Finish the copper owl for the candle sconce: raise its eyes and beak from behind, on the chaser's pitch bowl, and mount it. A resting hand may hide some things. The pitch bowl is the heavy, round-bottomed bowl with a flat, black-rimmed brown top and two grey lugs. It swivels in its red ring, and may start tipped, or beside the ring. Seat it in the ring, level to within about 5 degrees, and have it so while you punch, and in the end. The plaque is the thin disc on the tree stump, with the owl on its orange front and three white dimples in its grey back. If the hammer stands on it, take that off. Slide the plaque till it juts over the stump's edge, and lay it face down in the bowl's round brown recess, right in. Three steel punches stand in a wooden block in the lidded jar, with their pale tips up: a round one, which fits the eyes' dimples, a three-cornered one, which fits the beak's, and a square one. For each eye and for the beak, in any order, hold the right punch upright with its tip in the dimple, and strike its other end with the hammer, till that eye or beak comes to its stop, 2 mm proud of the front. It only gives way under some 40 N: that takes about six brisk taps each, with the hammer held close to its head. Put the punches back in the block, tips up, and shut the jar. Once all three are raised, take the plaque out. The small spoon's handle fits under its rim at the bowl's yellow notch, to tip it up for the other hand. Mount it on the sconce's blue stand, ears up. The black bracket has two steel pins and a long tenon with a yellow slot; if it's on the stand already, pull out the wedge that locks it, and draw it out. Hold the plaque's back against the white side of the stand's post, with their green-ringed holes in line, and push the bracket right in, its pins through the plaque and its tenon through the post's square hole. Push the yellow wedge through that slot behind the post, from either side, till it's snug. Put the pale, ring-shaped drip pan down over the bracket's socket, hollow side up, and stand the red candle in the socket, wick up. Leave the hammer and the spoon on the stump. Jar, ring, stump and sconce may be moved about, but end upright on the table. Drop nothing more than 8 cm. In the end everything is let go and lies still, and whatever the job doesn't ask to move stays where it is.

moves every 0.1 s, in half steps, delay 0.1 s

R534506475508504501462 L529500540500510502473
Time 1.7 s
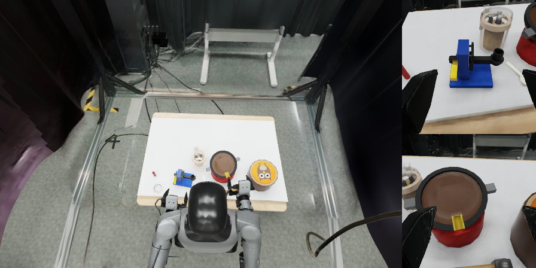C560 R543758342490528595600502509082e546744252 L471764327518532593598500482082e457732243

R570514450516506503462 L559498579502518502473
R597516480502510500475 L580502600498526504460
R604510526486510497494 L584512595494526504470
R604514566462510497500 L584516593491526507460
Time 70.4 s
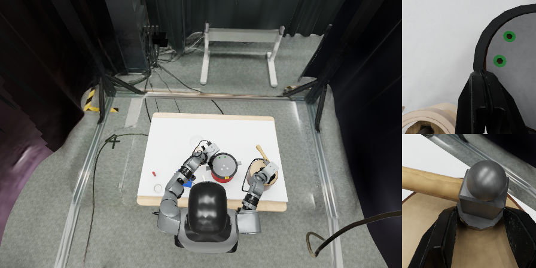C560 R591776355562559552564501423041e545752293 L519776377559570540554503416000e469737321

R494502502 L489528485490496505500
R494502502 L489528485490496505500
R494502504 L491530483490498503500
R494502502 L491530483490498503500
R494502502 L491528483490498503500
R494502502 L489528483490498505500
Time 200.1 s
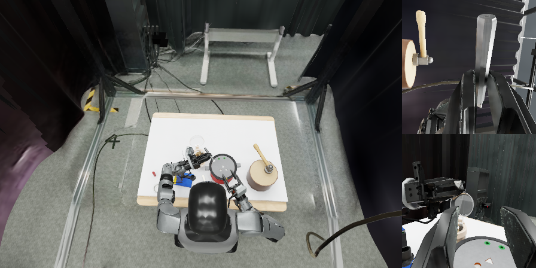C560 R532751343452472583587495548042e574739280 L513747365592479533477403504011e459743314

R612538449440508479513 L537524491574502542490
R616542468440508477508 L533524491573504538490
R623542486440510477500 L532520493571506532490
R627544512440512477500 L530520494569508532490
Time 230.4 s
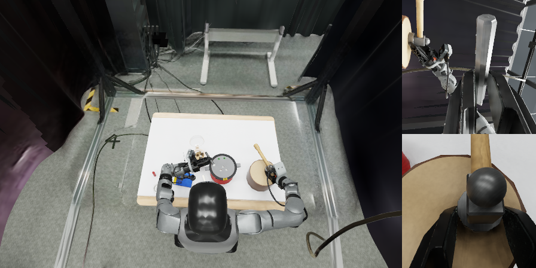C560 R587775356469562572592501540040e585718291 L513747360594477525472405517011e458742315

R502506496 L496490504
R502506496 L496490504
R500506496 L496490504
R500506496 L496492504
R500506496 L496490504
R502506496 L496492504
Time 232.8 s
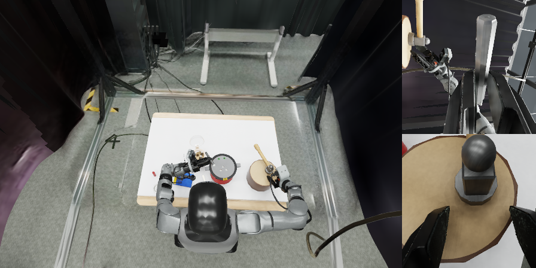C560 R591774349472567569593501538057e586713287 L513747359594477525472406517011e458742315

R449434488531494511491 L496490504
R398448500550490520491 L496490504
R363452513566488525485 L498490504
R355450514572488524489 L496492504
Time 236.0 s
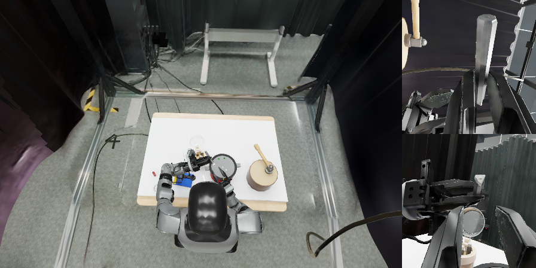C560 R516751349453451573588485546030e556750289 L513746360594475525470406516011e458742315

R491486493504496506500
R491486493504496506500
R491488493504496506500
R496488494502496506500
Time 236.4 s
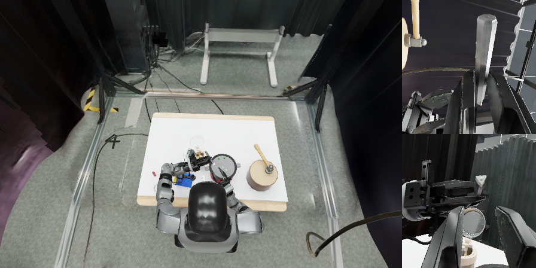C560 R516751349453451573587485546030e556750289 L513746360594475525470406516011e458742315

R493488493502496506500
R491486493504496506500
R491486493504496506500
R494488495502496506500
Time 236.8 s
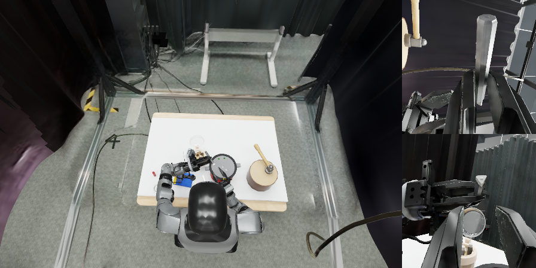C560 R516751349453451573587485546030e556750289 L513746360594475525471406516011e458742315

R496488494502496506500
R494488495504496506500
R492486495504496506500
R494486495504496506500
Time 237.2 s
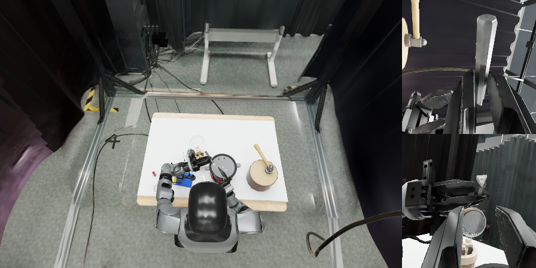C560 R516751349452451573587485547030e556750289 L513746360594475525471406516011e458742315

R494486495504498506500
R494486495502498506500
R494486495502498506500
R493486493502496506500
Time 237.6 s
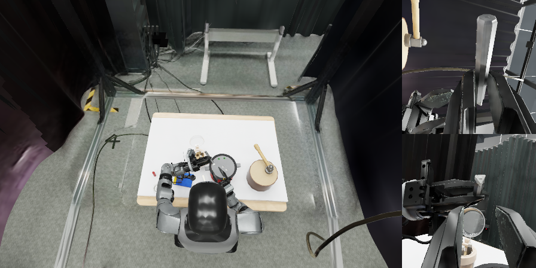C560 R516751349453451573588485546030e556750289 L513746360594475525471406516011e458742315

R491486493504496506500
R491488493504496506500
R491488493504496506500
R496488494504496506500
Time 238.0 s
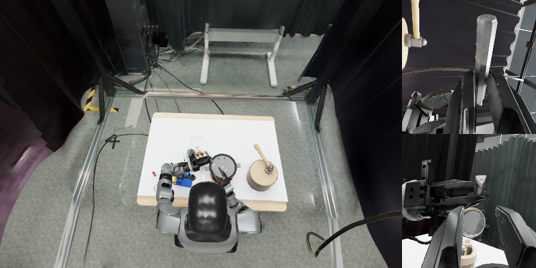C560 R516751349453451573588485546030e556750288 L513746360594475525471406516011e458742315

R494486495504496506500
R494486495502496506500
R493486493502496506500
R491486493502496506500
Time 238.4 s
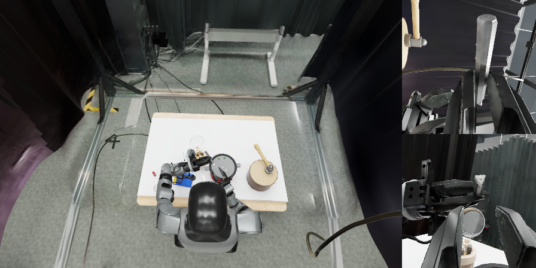C560 R516751349453451573587485546030e556750289 L513746360594475525471406516011e458742315

R491488493502496506500
R494488495502496506500
R494488495504496506500
R490484499504496506500
R486478503504496506500
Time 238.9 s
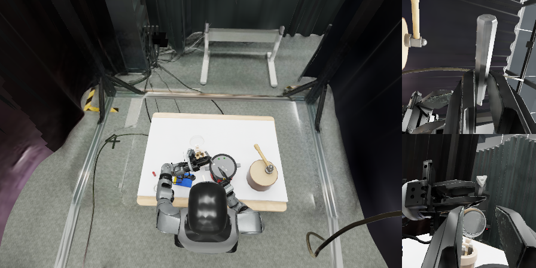C560 R516751349452451573587484547030e556750289 L513746360594475525471406516011e458742315

R488478503504496506500
R490482499502496506500
R492486495502496506500
R494486495502496506500
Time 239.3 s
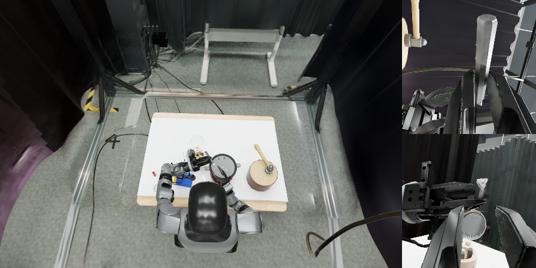C560 R515750350452451572587484547030e556750289 L513746360594475525471406516011e458742315

R494488495502496506500
R494488495502496506500
R494488495502498506500
R494486495502498506500
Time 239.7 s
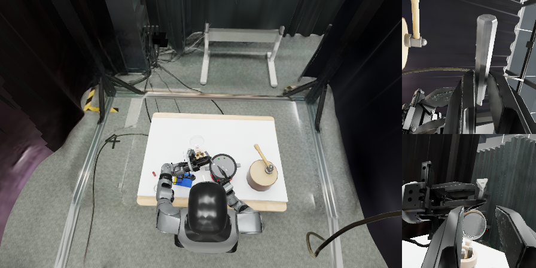C560 R515750350452451573587484547030e556750289 L513746360594475525471406516011e458742315

R494486495502498506500
R494484495505496508500
R494486495504496506500
R493488493504496506500
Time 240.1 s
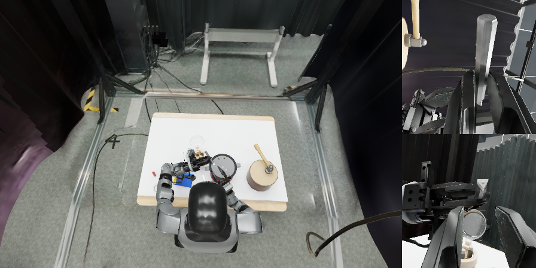C560 R515750350452451573587484547030e556750289 L513746360594475525471406516011e458742315

R493488493504496506500
R493488493504496506500
R494486495502498506500
R494484495502498506500
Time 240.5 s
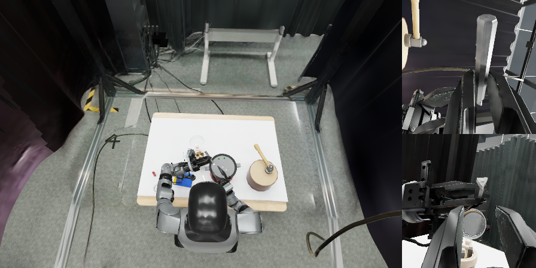C560 R515750350452451573587484547030e556750289 L513746360594475525471406516011e458742315

R494484495504498506500
R496486494504496506500
R496486494505496508500
R494486495504496506500
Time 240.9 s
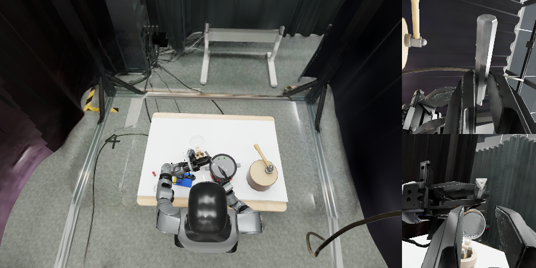C560 R515750350452451573587484546030e556750289 L513746360594475525471406516011e458742315

R491488493502496506500
R491488493502496506500
R492486495504496506500
R491486493504496506500
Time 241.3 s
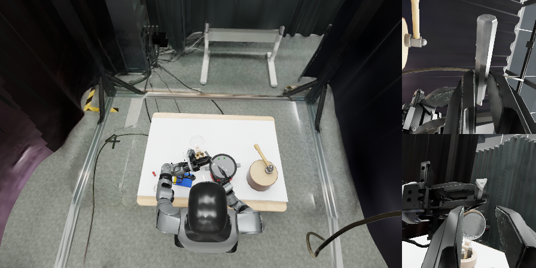C560 R515750350452451573587484546030e556750289 L513746360594475525471406516011e458742315

R493488493504496506500
R493486493502496506500
R494486495502496506500
R494486495502496506500
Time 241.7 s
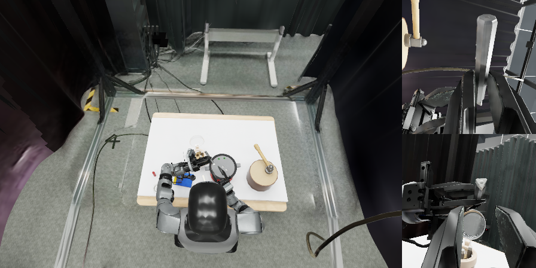C560 R515750350452451573587484546030e556750289 L513746360594475525471406516011e458742315

R492488495502496506500
R494486495504496506500
R494486495504496506500
R488470501508496503500
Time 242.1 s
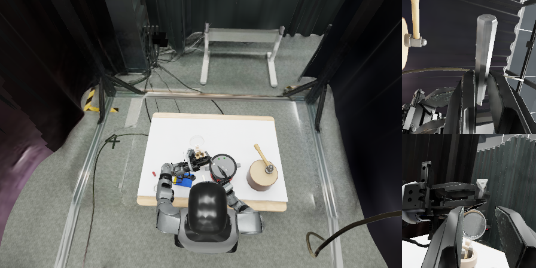C560 R515750350452451573587484547030e557750289 L513746360594475525471406516011e458742315

R483452509512494501500
R477446518512494501500
R476452520508494503500
R483468511504496506500
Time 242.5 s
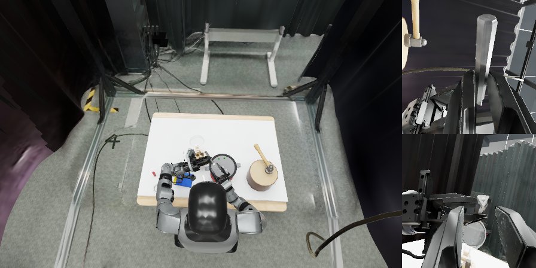C560 R513744353449449570586480547030e558749291 L513746360594475525471406516011e458742315

R490478501502496506500
R494484495502496506471
R494484495504496506471
R494486495504496506484
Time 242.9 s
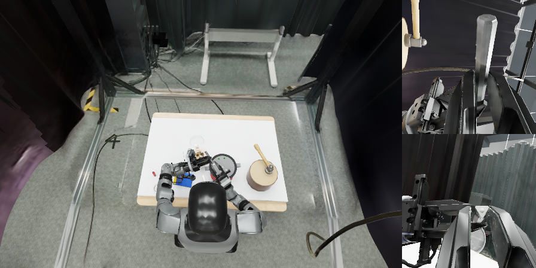C560 R512743354449449570586479547014e558749292 L513746360594475525471406516011e458742315

R491486493504496506490
R491486493502496506490
R493484493502496506490
R493484493502496506490
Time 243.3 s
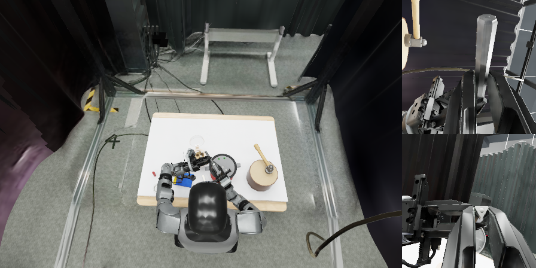C560 R512743354449449570586479547011e558749292 L513746360594475525470406516011e458742315

R493486493504496506490
R494486495504496506490
R493486493504496506490
R491486493504496506490
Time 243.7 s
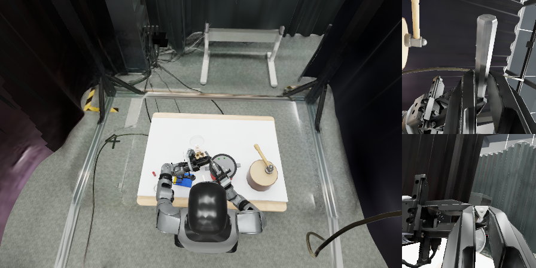C560 R512743354449449570586480547011e558749292 L513746360594475525471406516011e458742315

R491486493504496506490
R494486495502496506490
R494484495502498506490
R494484495504496506490
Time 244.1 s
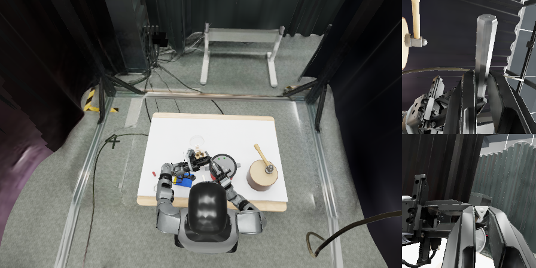C560 R512743354450449570586480547011e558749292 L513746360594475525471406516011e458742315

R491486493504496506490
R493486493504496506490
R493486493504496506490
R494484495504496506490
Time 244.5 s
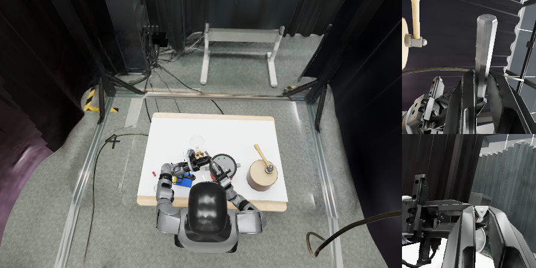C560 R512743354450449570586480547011e558749292 L513746360594475525471406516011e458742315

R494484495504496506490
R494484495504496506490
R494484495504496506490
R493486493504496504490
R493484493504496504490
R491484493504496506490
R494486495504496506490
R494486495502496506490
R494486495504496506490
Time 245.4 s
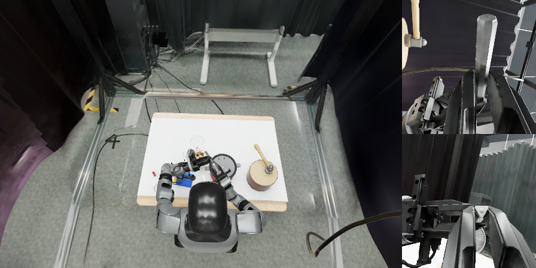C560 R512743354450449570586480547011e558749292 L513746360594475525471406516011e458742315

R491484493504496506490
R493486493504496506490
R493486493504496506490
R493484493502496506490
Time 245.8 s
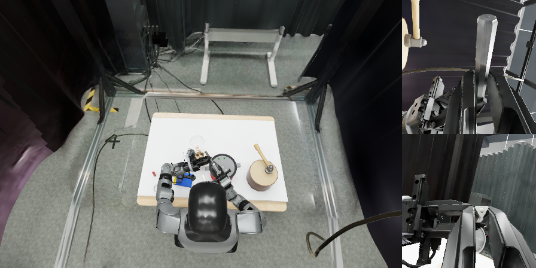C560 R512743354450449570586480547011e558749292 L513746360594475525471406516011e458742315

R494484495502496506490
R491484493504496506490 L500500500500500500524
R493486493504496506490 L500502500500500500524
R493486493504496506490 L500502500500500500519
R493484493504496506490
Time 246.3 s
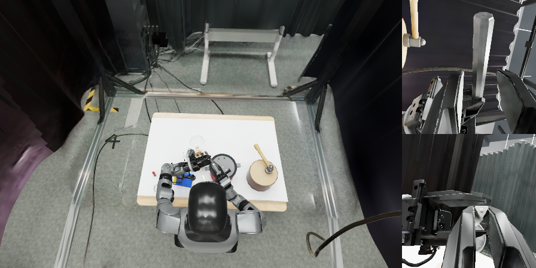C560 R512743354449450570586480547011e558749292 L513745360593474525470406516032e458742315

R493482493504496506490 L473504492500500504500
R493482493504496506490 L445502486502500504500
R493482493505496508490 L431498490519492516500
R493482493505496508490 L433498495537486529500
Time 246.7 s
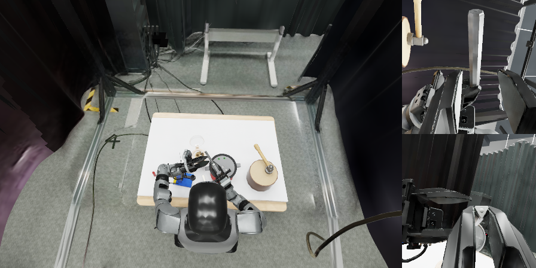C560 R512744354449450570586479547011e558749292 L507746359594476525472405515034e455742313

R479492508476502502490 L442502503552482542500
R466500523448506496490 L443502509558480547500
R460498525435506491490 L447502510560480547500
R463494517437502487490 L443502513562478549500
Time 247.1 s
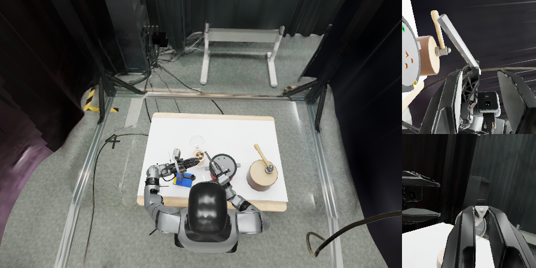C560 R511746358451467580587484547011e561748290 L496747358595491529496401486034e446741307

R469494511434502481490 L441500515562476549500
R469494509432500480490 L441500515562476549500
R470496506430500478490 L441498517562478547500
R474504504428502476490 L441496517560478547500
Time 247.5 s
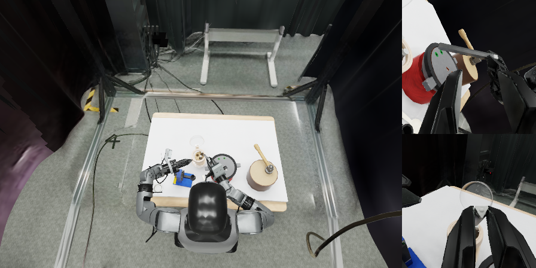C560 R507747362453509588588491548011e564744296 L487749360591507540526415455034e439740299

R476506502432500478490 L435498517562480551500
R478506498436498479490e445464589 L433498516563480555500
R488508499448500482490e460464570 L433498518557484558500
R488504497461500489490 L439496515549490554500
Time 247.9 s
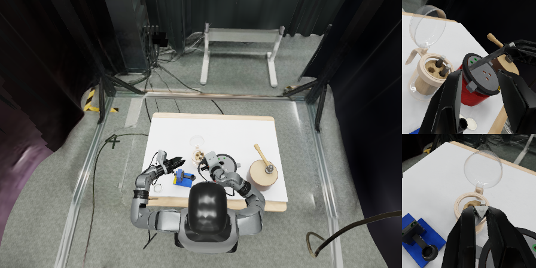C560 R504749364460549577588496548011e557740311 L477750361583517553553446435034e435739293

R490502497469500492490 L451496512536494543500
R488496503475500494490 L463498509525494532500
R490492503486500499490 L468498507520494524500
R490490501494500502490 L468498507518494525500
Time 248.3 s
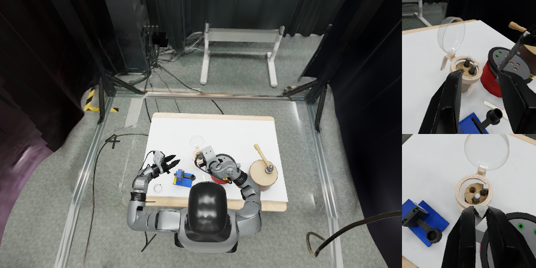C560 R503751364465566566588499547011e553735318 L471750363577524559564473428034e433737290

R492486499 L474498506511496517500
R490484501 L482498503507496511500
R490482501504498506490 L486498503504496506500
R490482501504498506490 L486498503502496504500
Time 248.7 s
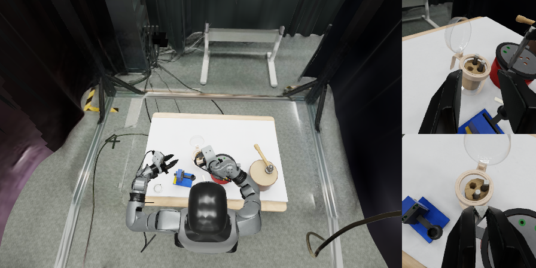C560 R503752364466569565588499547011e552734318 L469750363575526561566481427034e433736289

R490482501504498506490 L486498503
R490482501504498506490 L486500503
R490482501504498506490 L486500503
R490482501504498506490 L486500503
R490484501 L488498503
R492488503 L488498503
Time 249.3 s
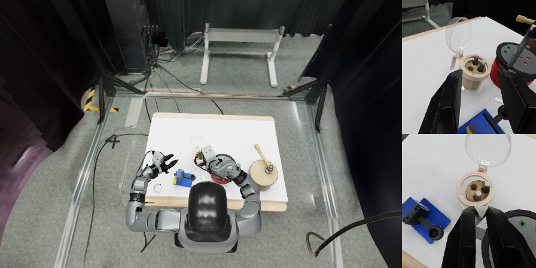C560 R503751364465567565588500547011e552734318 L469750363575526561566482427034e433736289

R496494502 L490500503
R496496500 L490500501
L490500501
L490500501
L492500501
L492500501
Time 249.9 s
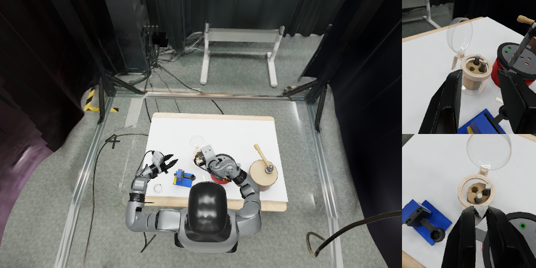C560 R502750364465567565588500547011e552734319 L468750363574526562567482428034e432736289

L494500502
L494500502
L494500502
L494500502
L494500502
L496498500
hold
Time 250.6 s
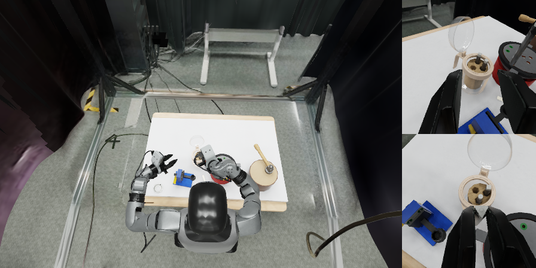C560 R502750364464566566588501548011e551734319 L468750364574527562567482428034e432736289

hold
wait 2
R477498532500498498490
R451496564498496498490
R448506581496498494490
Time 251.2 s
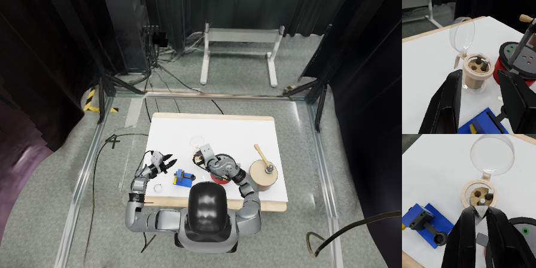C560 R499748366462566565587501550011e550732321 L467749364573527563567483428034e432736289

R464520579493502493490
R481526564496504494490
R494528555
R505522532
